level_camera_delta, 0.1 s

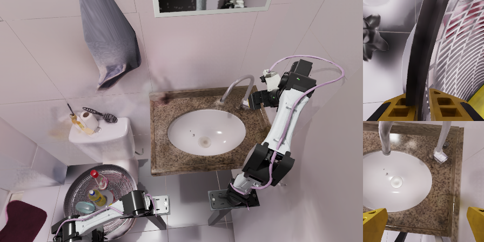R 317 631 499, -11 85 51, 98 0 20, 87. L -502 1343 78, -23 96 16, -15 -20 97, 8. Camera 930, -1 84 54, 100 1 0

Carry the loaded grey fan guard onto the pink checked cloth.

R500500500500500500501 L533520510502497494492
